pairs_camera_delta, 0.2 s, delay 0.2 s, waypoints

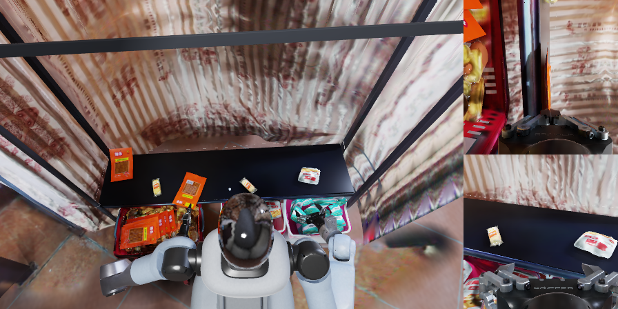R 357 254 1287, -25 -36 90, 95 -27 16, 103. L -234 286 1480, 14 -80 59, 0 -59 -81, 2. Camera 1424, -2 -52 -86

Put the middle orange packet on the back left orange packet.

L: position x=-7 y=-17 z=-26 rotation rx=+0.1 ry=+0.1 rz=-0.1 grip=-2
